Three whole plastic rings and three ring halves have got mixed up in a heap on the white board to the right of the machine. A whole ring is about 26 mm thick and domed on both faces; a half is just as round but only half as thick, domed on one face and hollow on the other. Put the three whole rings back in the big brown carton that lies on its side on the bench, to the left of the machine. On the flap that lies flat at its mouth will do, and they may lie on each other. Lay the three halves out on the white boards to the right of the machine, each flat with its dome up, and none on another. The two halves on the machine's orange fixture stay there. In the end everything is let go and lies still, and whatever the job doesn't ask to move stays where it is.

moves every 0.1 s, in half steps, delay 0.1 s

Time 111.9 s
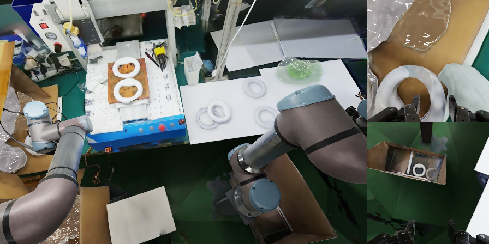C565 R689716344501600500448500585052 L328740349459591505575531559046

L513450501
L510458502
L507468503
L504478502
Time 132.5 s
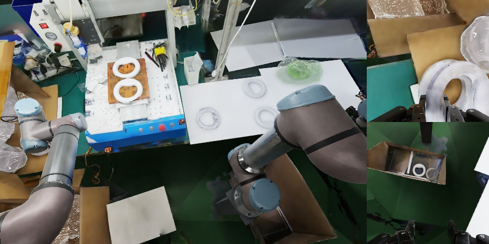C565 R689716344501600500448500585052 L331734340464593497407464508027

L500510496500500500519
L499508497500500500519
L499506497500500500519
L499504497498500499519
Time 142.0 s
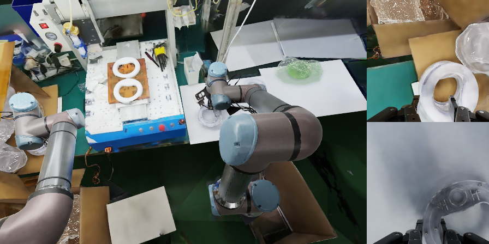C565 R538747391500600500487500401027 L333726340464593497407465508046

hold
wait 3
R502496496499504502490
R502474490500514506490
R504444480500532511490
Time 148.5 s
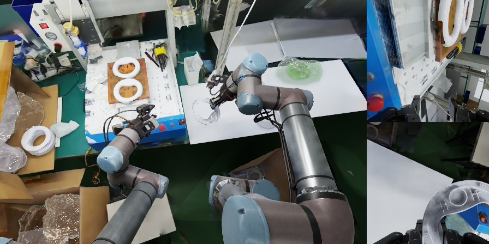C565 R537704368470595504418476448027 L472692357536544582498412548046

L709518447561572530500
L694518436560568528500
L670516433555560523500
L637514438548548520500
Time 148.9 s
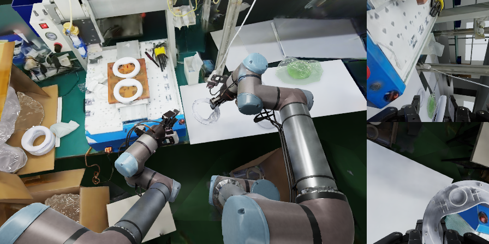C565 R537704368470595504418476448027 L497694352555530578520405523046

L599510451535534515500
L562506466524522510500
L535504480513512505500
L517502490507506503500
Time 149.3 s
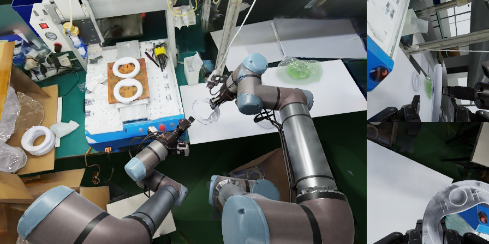C565 R537704368470595504418476448027 L510695345566522572529404503046

L509502495
L503500497
hold
hold
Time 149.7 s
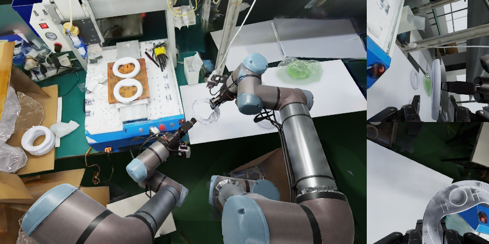C565 R537704368470595504418476448027 L512695344567521571530405501046

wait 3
R492502492497498503490 L499500502500500500506
R485502485492498503490 L500500500500500500506
R477502477489496506490 L500500500500500500506
R472500473486496507490 L500500500500500500506
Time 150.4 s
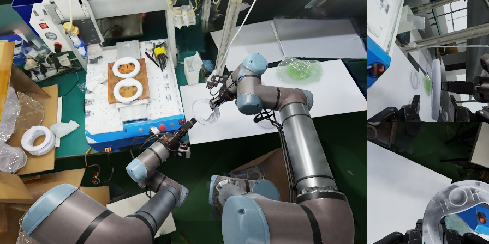C565 R536704367469595503418475448027 L512696344567521571530405500048

R470498472489496506490
R470496472494498504490 L500498500
R470494472
R470492472
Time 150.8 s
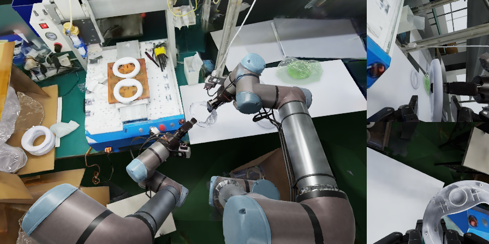C565 R533704364467594498420471448027 L512696344567521571530405500052

R476494475
R479494478
R487496484 L500498500500500500460
R491498490 L500498500500500500460
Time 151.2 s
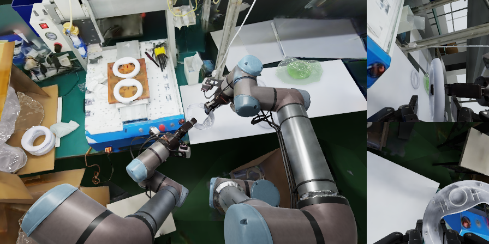C565 R530703361467594498420470448027 L512696344567521571530405501052

R496500494 L500498500500500500460
R497500497
L500500500500500500460
L502500501500500500472
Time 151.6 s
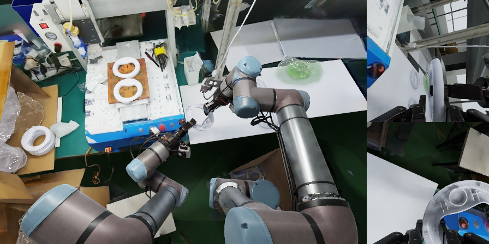C565 R529703360467594498420470448027 L512695344567521571530405501021

R498500499500500500525 L502500501500500500486
R498500499500500500525 L502500501500500500486
R500500500500500500525 L502500501500500500486
R500500500499500502525
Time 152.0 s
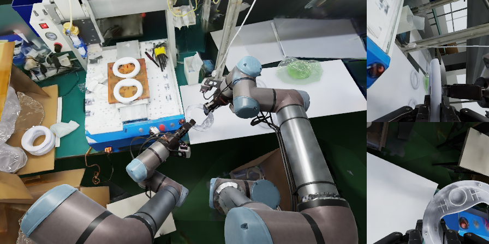C565 R529703360467594498420471448030 L512695344567521571530405501014

R504490500500500500519
R506480500500500500505
R511470500
R512462503
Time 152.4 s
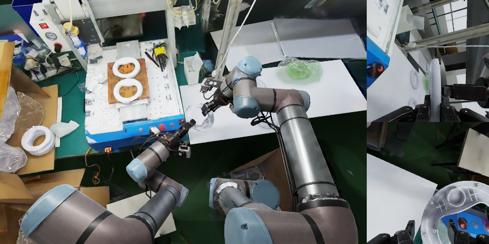C565 R529702359466594497420470448052 L512695344567521571530405500013

R514460502
R514458502
R514458502503498499500
R514458502503496497500
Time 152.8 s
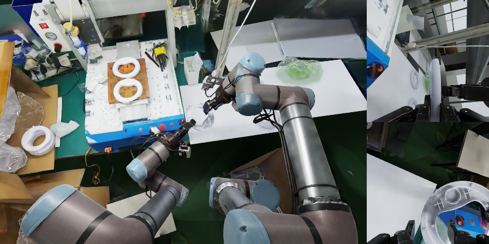C565 R530698359467594498420470448052 L512695344567521571530405500013

R512468503
R510468502 L498502499491498490490
R510470502503496497500 L498502499482494481490
R510472502 L498502499478494475490
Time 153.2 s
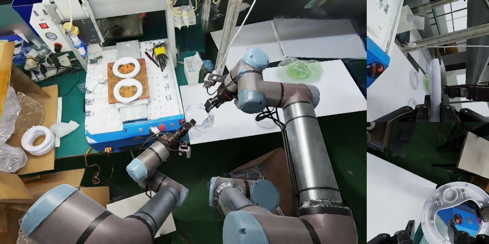C565 R532694359467594498420471447052 L512695344567521571529404502013

R510472502 L498500499475492472490
R510474502503496497500 L498500499475492472490
R508476501 L498500499475492472490
R507478503 L498500499478492475490
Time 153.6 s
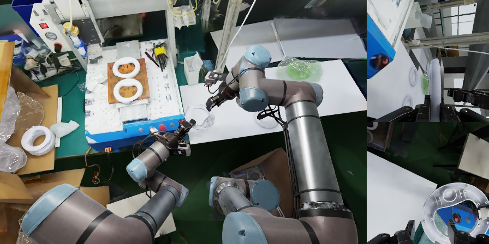C565 R533691359468595498421472446052 L512695344567521571518402512013

R507480503 L497500501479494478490
R507480503503498499500 L497500501481494479490
R506482502 L500500500482494481490
R506484502 L500500500484494482490
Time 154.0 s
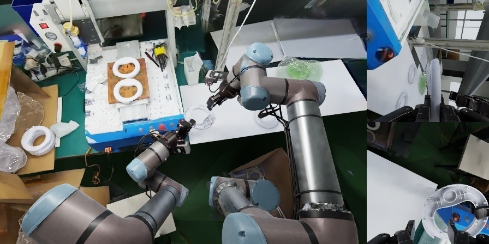C565 R533688359469595499421473445052 L512695344567521571508403521013

R506484502503498499500 L500500500485496485490
R506486502 L500500500487496486490
R506488502 L500500500488496488490
R504488502 L500498500489496489490
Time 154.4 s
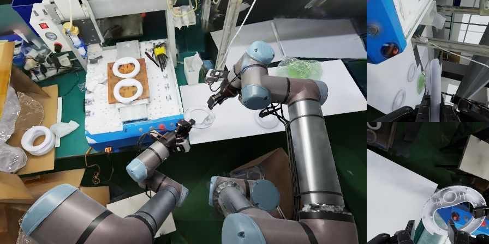C565 R534687359469595499422474444052 L512695344567521571501404528013

R504490502 L500498500491498490490
R504490502 L500498500491498490490
R504490502503500499500 L500496500491498490490
R506490502 L500496500491498490490
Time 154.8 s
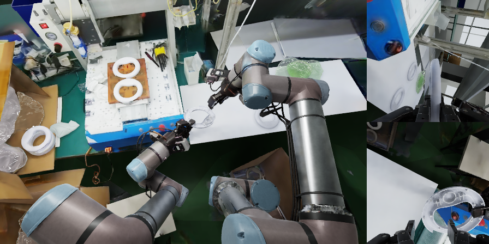C565 R534686359469595499422474444052 L512696345567521571497405532013

R506490502 L498498499491496490490
R506490502 L498498499491496490490
R504490502 L498498499491496490490
R504490502501498498500 L498498499491496490490
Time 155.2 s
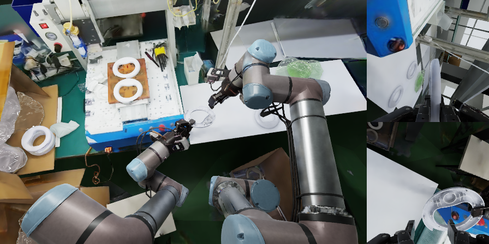C565 R534685359469595500422475443052 L512695345567521571492407535013

R504490502 L499498497491498490490
R504492502 L499498497492498492490
R504494502 L499498497467490464490
R502496501 L499498497442482436490
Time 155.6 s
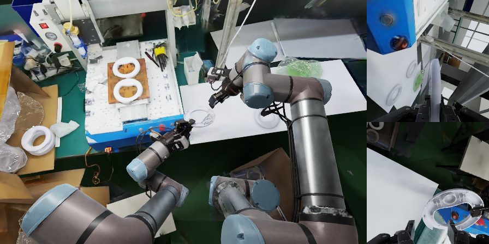C565 R535684359470595500422475443052 L512695345567521571488409539013

L498498499416474410490
L498498499400468393490
L498498499390466384490
L498498499386464378490
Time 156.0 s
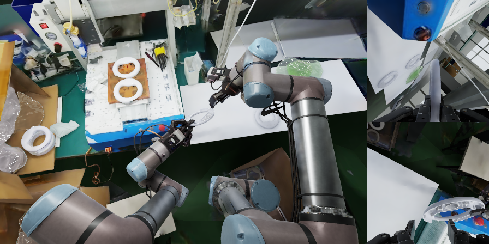C565 R535683359470595500422475443052 L512696345567521571457433560013

L498496499385464377490
L498496499384464375490
L498496499384462375490
L498496499382462374490
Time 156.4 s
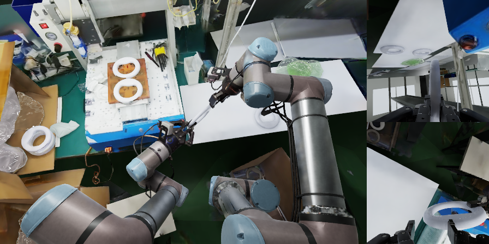C565 R535683359470595500422475443052 L512696345567521571428495569013

L498496499380462373490
L498496499381462371490
L498496499379462371490
L498496499380462369490
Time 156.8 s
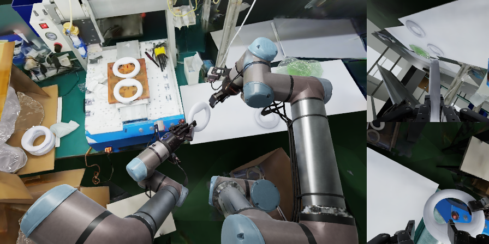C565 R535683359470595500422475443052 L512696345567522571433559545013

L498496499407470398490
L500496500433478426490
L500498500459486454490
L500498500478494475490
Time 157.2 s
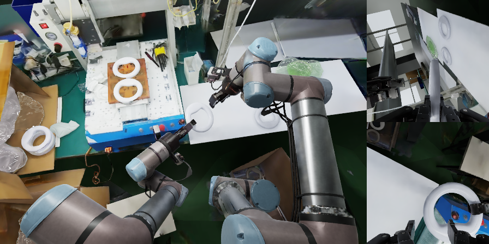C565 R535683360470595500422475443052 L512695344567521571463593507013

L500498500489496489490
L500498500495498496490
hold
hold
